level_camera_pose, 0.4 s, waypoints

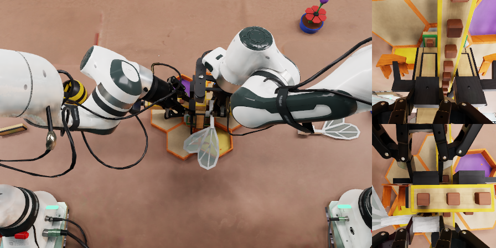R 75 871 390, -19 98 0, 5 1 100, 39. L -2 873 395, 71 71 -3, 5 0 100, 38. Camera 1042, -1 93 36, 100 2 0
R519718348481598500505501600039 L500718349571571497505500600038

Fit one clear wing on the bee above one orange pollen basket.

R518718348481598500505501600000 L500718349571571497505500600000
